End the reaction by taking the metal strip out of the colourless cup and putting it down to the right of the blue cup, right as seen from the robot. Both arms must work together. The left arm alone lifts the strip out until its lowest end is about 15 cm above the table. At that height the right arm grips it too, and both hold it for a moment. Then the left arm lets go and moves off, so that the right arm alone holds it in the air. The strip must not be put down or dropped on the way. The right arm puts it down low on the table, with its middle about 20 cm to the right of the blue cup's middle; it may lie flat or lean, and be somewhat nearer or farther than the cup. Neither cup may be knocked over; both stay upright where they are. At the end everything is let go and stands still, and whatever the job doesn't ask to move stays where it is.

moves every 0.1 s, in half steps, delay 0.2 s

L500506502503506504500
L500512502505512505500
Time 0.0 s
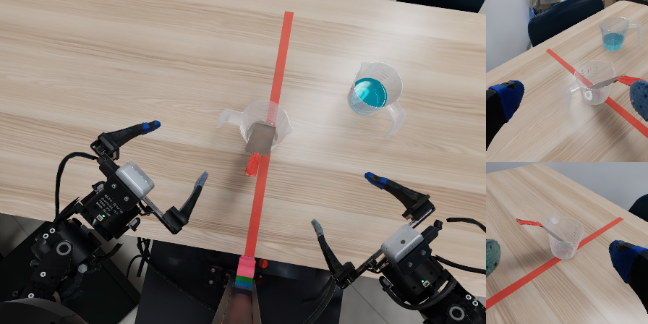C580 R535633261438521576577495564094e565603171 L480633279566524571568519429093e425608195

L499524504510522510487
L499532504513530514487
L497536507513532516483
L498536509513532516490
L498536509513532516486e470492565
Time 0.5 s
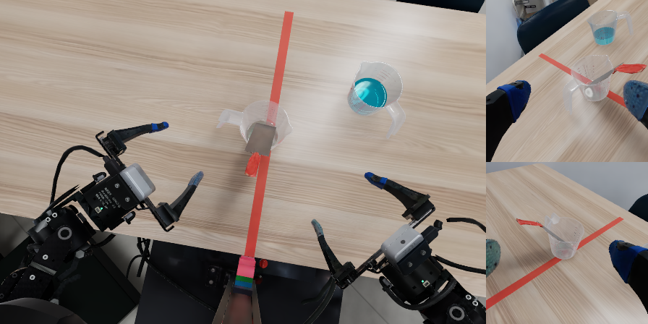C580 R535633261438521576577495564094e565603171 L481637279576524561554530421079e422608200

L497536507513530514490e471490564
L501538506513530516486
L503538507513530516491
L510536508513532516488
L512536508511532516492
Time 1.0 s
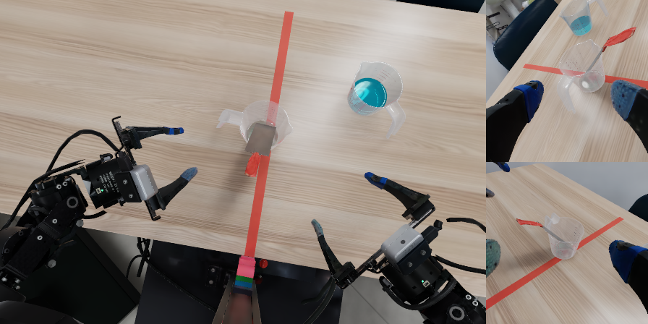C580 R535633261438521576577495564094e565603171 L482645280587528541526546415058e417609214

L524534510513530514490
L530532511513528514493
L524520508507518507500e508504541
L521512504503510504500e506500531
L519514503503510506500
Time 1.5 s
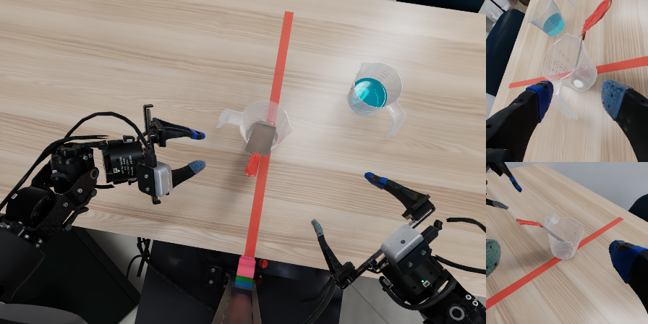C580 R535633261438521576577495564094e565603171 L488654282591535520496557418042e420612227

L519512505505510505500
L519510505503508504500
L517508503502506502500
L515506503502506502500
L514506501502506502500
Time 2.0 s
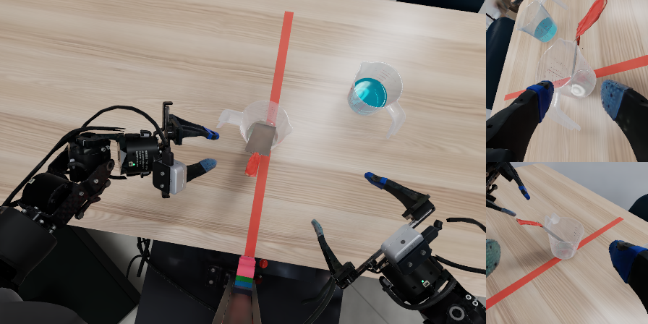C580 R535633261438521576577495564094e565603171 L492656282591538515488559420042e422613231

L515504503502506502500
L513504502e501496518
L506502501e499494514
L498504500
L495504505
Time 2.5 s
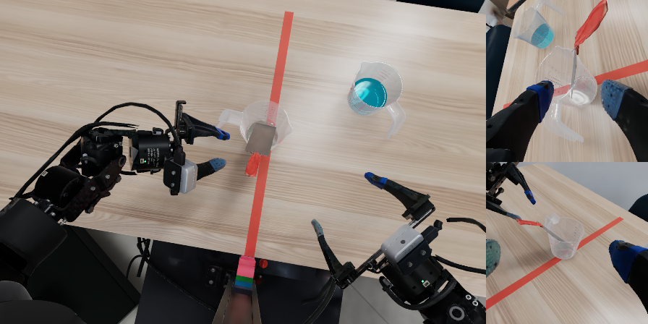C580 R535633261438521576577495564094e565603171 L496657282592538511484560422042e424614234

L497502505
L497500505
hold
hold
hold
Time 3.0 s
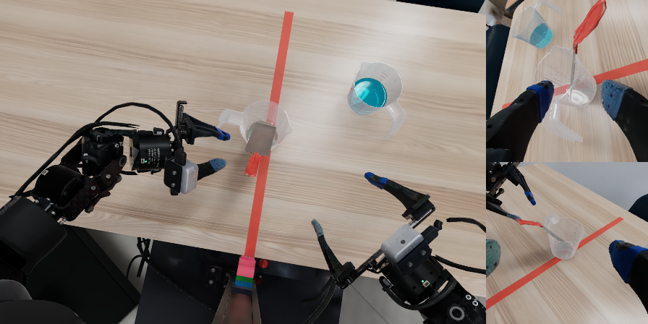C580 R535633261438521576577495564094e566602171 L495658282591539512484560422042e424614235

hold
L508506500500500502495
L517510503500500502495
Re526482507 L533514504500500500492
Re535476512 L545518504500500498495
R497502496 L547518503500500498492
L545518504500500500495
L535512502500500500494
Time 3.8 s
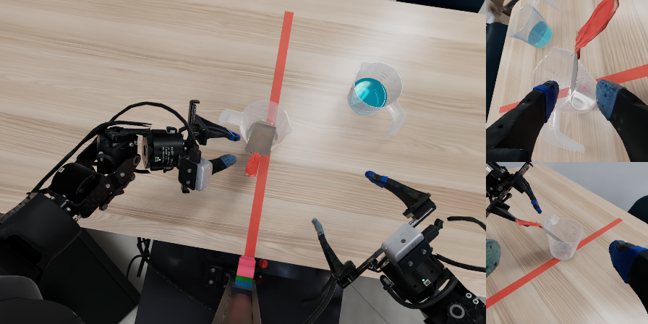C580 R535633261438521576576494564094e569600173 L502661284591540512484560422031e428617236

Re531476514 L527506501
Re529478515 L512504500500500498488
L508500499502502498490
L504500497500502500494
L506498499
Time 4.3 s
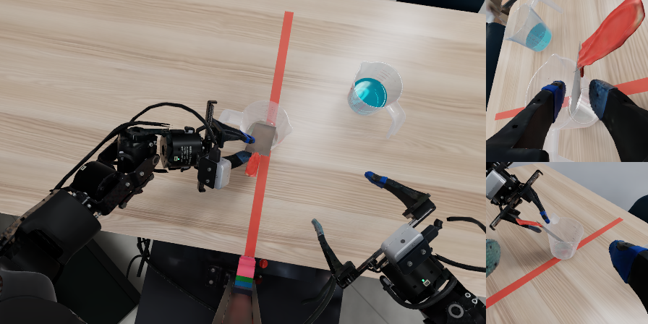C580 R534633261438521576576494564094e572598174 L507663284591540513484560422019e432619238

L506498499
L506498497
L504500497500500498484
L502500498500500500484
L502500500500500500495
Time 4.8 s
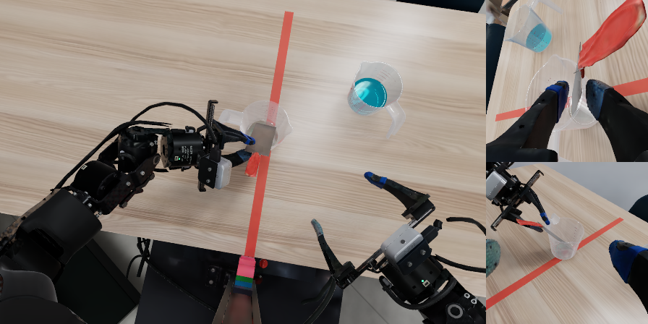C580 R534633261438521576577495564094e572598174 L507663285591540513484560422011e432619238

hold
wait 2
R503502504502502502500 L499480494
R503504506502506502500 L498462488
R506510509505508503500 L495440483
R507510513507510505500 L490432481e454468492
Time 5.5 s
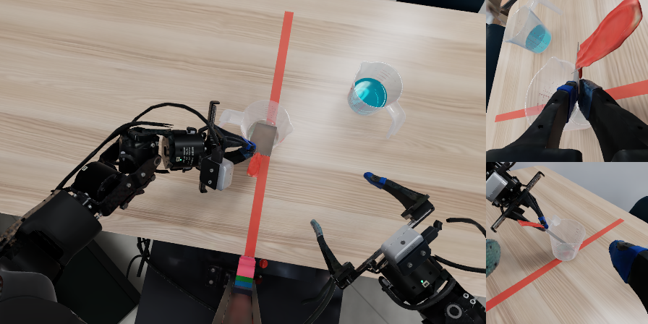C580 R534633261438520576577495564094e572598174 L508662283591540512484560422001e431619237

R509510513505510503500e497512505 L493438483e457468500
R506508511505508503500e497510505 L494440479
R506508511505508503500 L496432478
R506508511505508503500 L494438481
R506508511507508503494 L492438481e466460504
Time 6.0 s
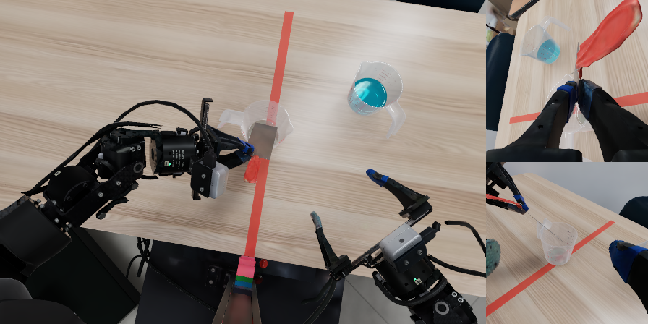C580 R536634264443514581582495558094e570601175 L506646279591540513485560421001e423613235

R507508513507510503494 L492434479e463452509
R506510511505510503500 L494442481
R506510511505510505500 L508440488494498501500
R509510515507510505500 L520432496484494501500
R506508511505508503500 L516448501492496500500e497482527
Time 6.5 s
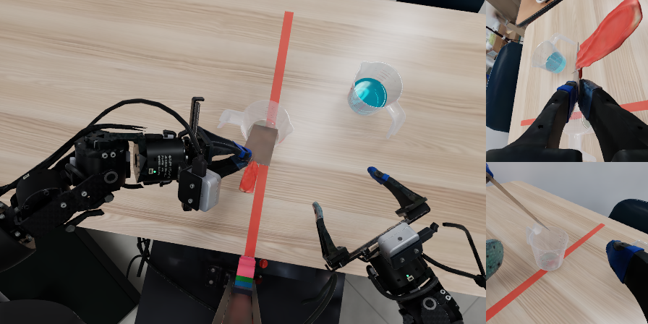C580 R537636266449508586586496551089e567605175 L505632275591541512485558420001e417606236

R506508511505508503500 L527470511486494499500e511492539
R507510513507510505500 L534494520471490506500
R507514517509514504494 L548492528468488502500
R507514517507514505494 L549494531468488502500
R507512515507512505495 L547498532468488502500e543500555
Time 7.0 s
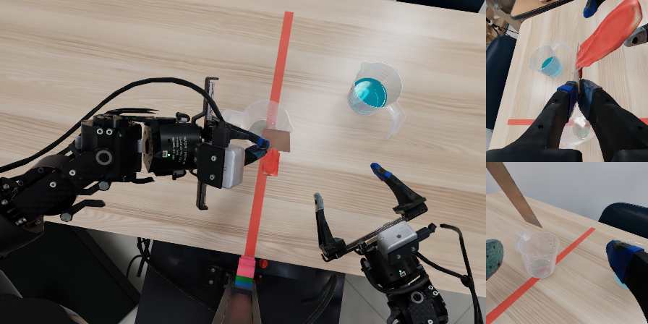C580 R539638269458500591591496542086e562610176 L513623278589544511492538408001e421606244

R509512517509512504500 L547496534468486502500e541492555
R507514517507512507500 L545502534466486504500
R507514517507512507500 L547500532466486502500
R507512515507514505500 L547500534466486504500
R507512515507514505500 L547498534466486504500
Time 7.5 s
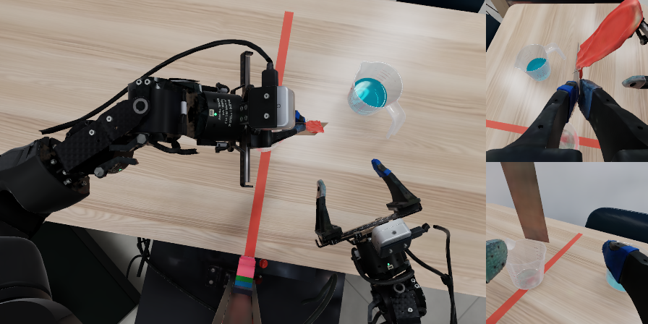C580 R541641273468492594595499532082e557615179 L525623285587549506503508400001e433608256

R502508510505506503500 L528498521482492501500
R504508509505506503494 L522500518484492501500
R504508511505508503494 L524502520478492502500
R502510512505508503500 L530498521478492502500
R501504508 L517500513488494500500
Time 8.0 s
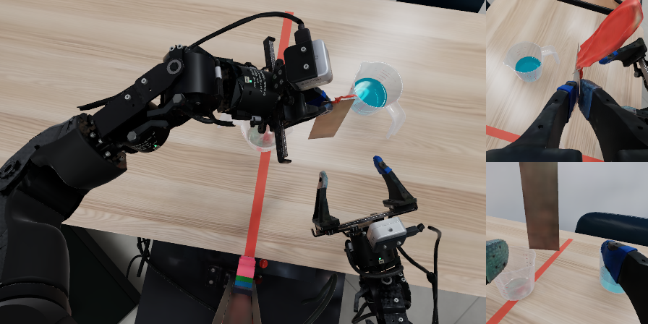C580 R542643275475487596597500525078e554618182 L533622290586551503510489401001e442608261

R501504506502504502500 L512500510490496500500
R501504506 L512502510488496502500
R501506506502504502500 L516498511490494502500
R503504506 L514498510490496500500
R501504506502504502500 L512500510490496500500
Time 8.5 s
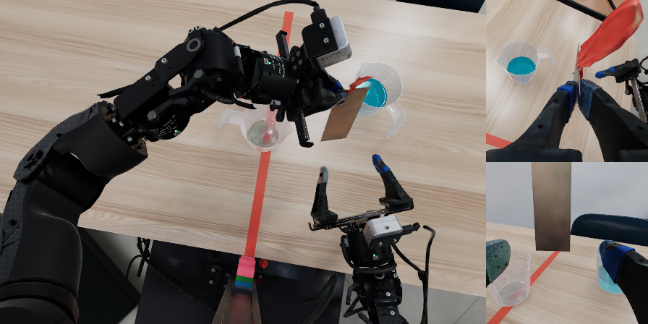C580 R543644276480484597598502521077e552620183 L537622293585552501515478404001e449607264

R501502506 L510500512490496502500
R499504506502504502500 L512498508490496502500
R499502504 L507498505e516506497
R498502502 Le509508496
hold
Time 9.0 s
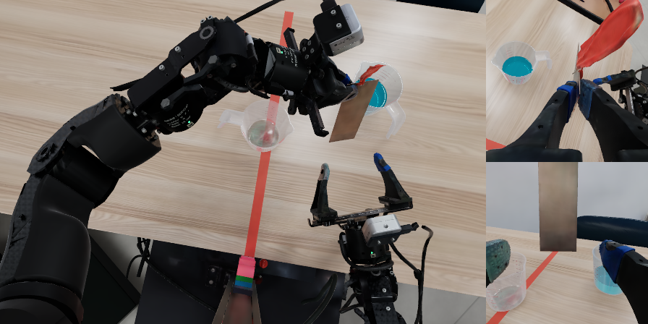C580 R543645277483482597598502518077e551621185 L540622295585553499518471406001e453607265

hold
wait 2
R498500511
R498498521
R497494535500498500494
R497494539500498500494
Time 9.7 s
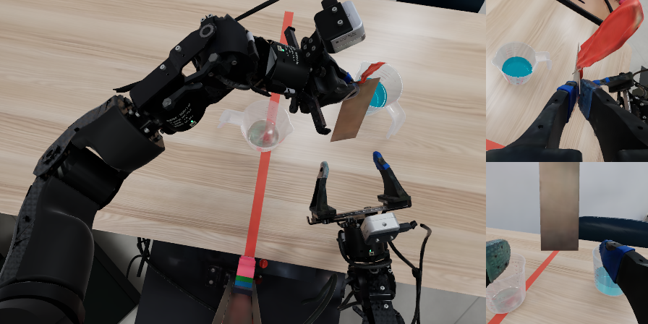C580 R543644279483481597598502518077e550622186 L540622295585553500518470406001e454608265

R498494531500498502494
R494498523498498502492
R494500522498500500493
R495498519
R497498517
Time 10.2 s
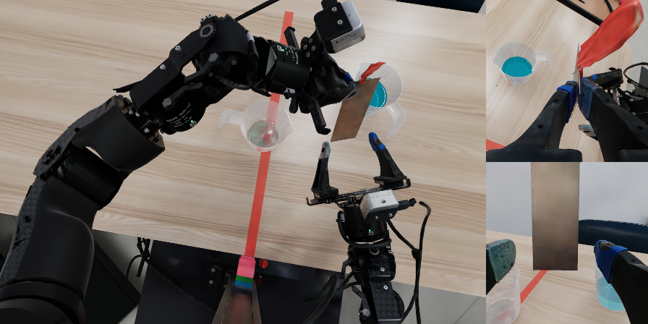C580 R543643286482481597598502519066e550624191 L540622295585553500518470407001e454608265

R497498515
R497498515500500500494
R497500515500500500494
R498500511
R499500506498500500488
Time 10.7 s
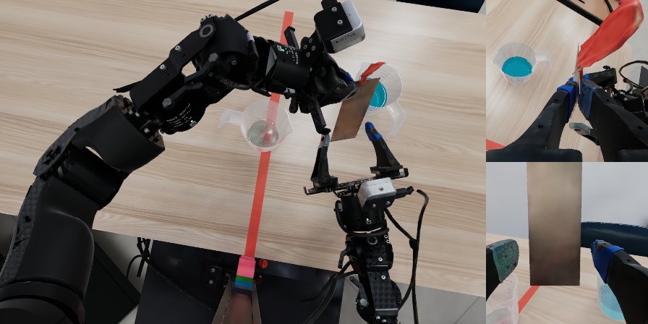C580 R542642290482481596598502519059e549625194 L540622295585553500518470407001e454608265

R498502502498500500494
R498500500500498500488
R500500500500498500488
R500500500500500500488
R500500500500500500488
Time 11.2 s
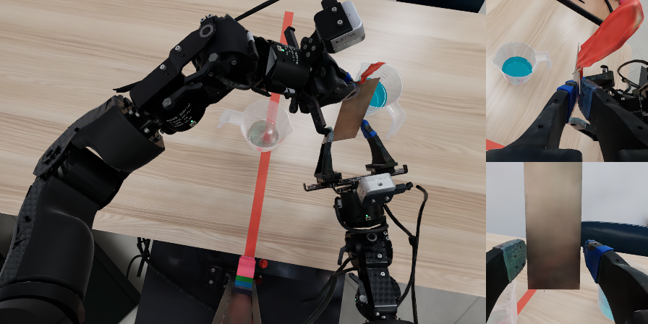C580 R542643291482481597598502519046e549625195 L540622295585553500518470407001e454608265

R500500500500500500494
R500500500500500500494
R500500500500500500494
R500500500500500500504
hold
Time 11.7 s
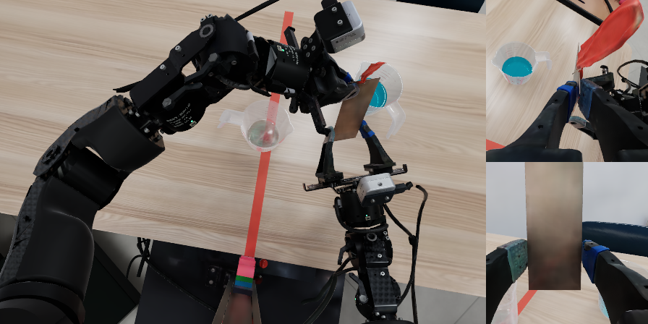C580 R542642291482481597598502519043e549625195 L540622295585553500518470407001e454608265

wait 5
L500500500500500500530
L500500500500500500530
L500500500500500500521
hold
hold
hold
hold
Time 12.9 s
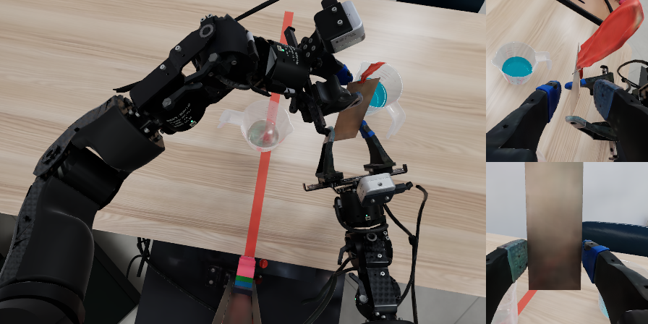C580 R542642291482481597598502519043e549625195 L540622295585553500518470407029e453607265

L484490501
L470482502
L450468505502500500510
L438462504502500500510
L448468506502498500506e473508487
R518502497494502501500 L450466503504498499508e481510485
R536506495488506502500 L447462498502500498508
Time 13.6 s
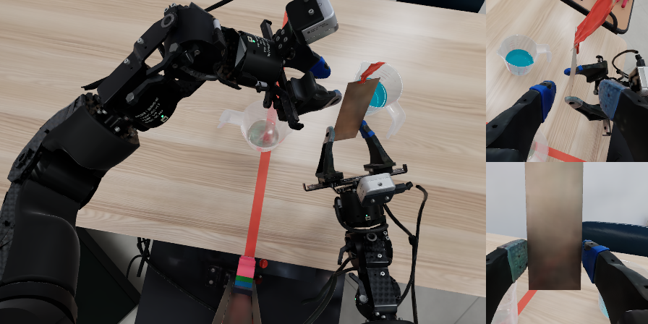C580 R542642291482481597598502519043e549625194 L531617295584554499518469407038e447606264

R536502495490506502500 L452466503502500498505
R546504493486506503500 L472484505
R563506490480510504500 L492494501
R575504490480512502500 Le509508496
R571504489480510504500 Le509510496
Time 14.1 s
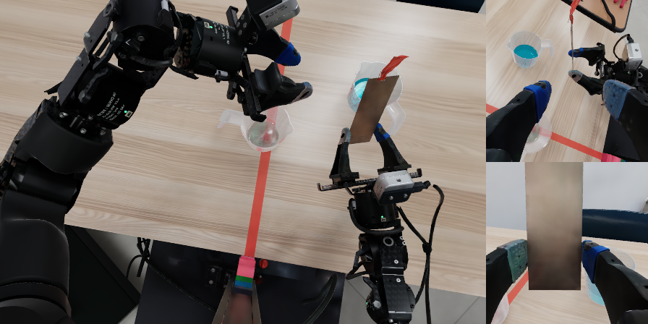C580 R550644291487492599599507513043e552623192 L522611295585553499518469407046e442607262

R571504491478510504500
R571504491478512504500
R570502491478510504500
R571506489478510502500
R571504491480510502500
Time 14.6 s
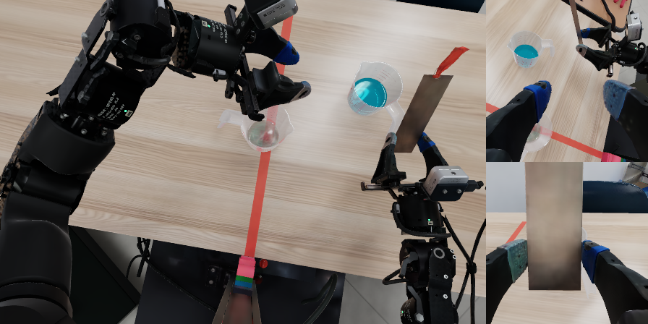C580 R569647288497512599599512501043e558620189 L521611296585553499518469407046e443608262

R571506489478512504500
R573506488476512504500
R571506491478510502500
R571516491474512503500
R571522491470516504500
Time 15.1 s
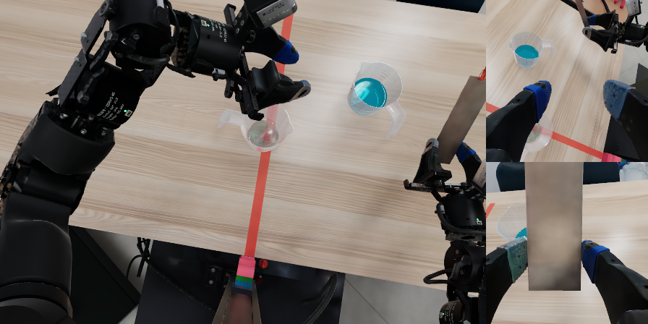C580 R586650285506533594598515489043e564616188 L521610296585553500519470407046e443608262

R549512493482512501500
R540520495480512504500
R539536493471514506500 Le507506497
R539546491466516504500 Le507508497
R529550492467516506500
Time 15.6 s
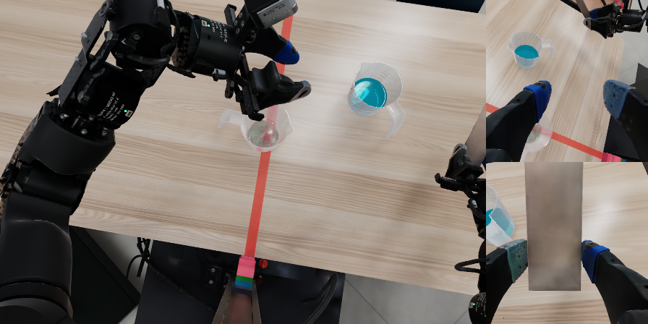C580 R599656283514553584596514475043e569614192 L521610296585553500518470407046e443608262

R515558493467518506500
R509558494467518506500
R501564494467516508500
R503564493467516506500
R500538498480510504500
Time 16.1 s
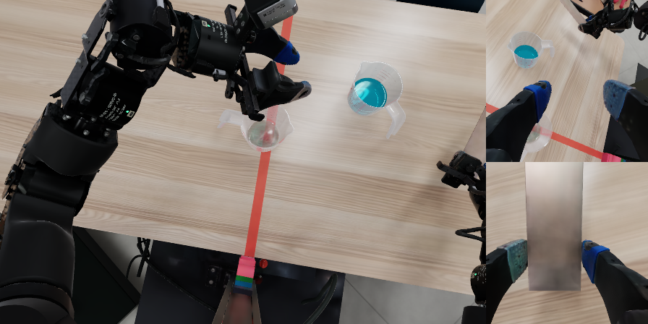C580 R605671281522578558589508455043e570615203 L521610296585553500518469407046e444609261

R498534498482508503500
R501538496480510504500
R499540496479512506500
R500524498486506503500
R500518500
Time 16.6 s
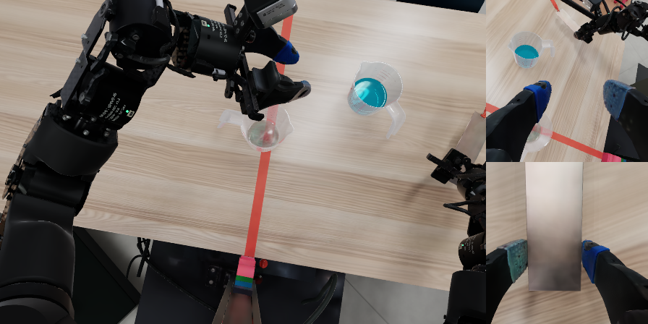C580 R605681280524588542585503447043e569616212 L521610296585553500518470407046e444609261

R500520498
R498522498
R500518500
R500514502
R498516502
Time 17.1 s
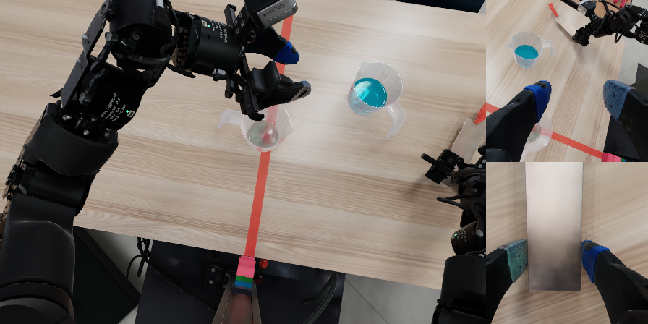C580 R606686279524589538584501445043e567616217 L521610296585553500518470407046e444609261

R498516502
R498512500
R498506500
hold
hold
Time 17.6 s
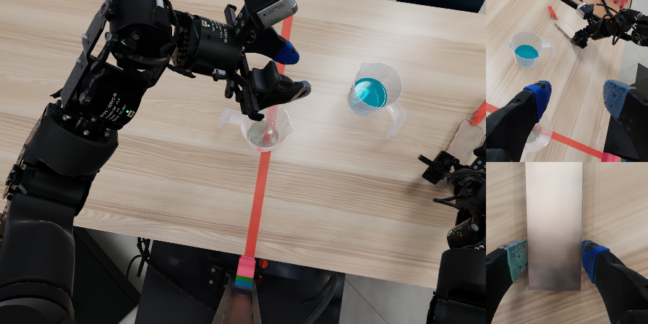C580 R606689279524590537583501445043e566616220 L521610296585553500518470407046e444609261

hold
hold
R500500502502500500519
R500500500502500500519
R500500498500500502513
hold
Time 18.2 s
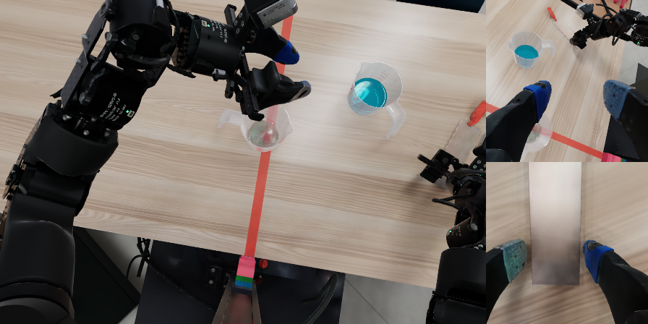C580 R606689280524589538584501445054e566616220 L521610296585553500518470407046e444609261

hold
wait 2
R500484498
R497468496
R499442494
R496428491
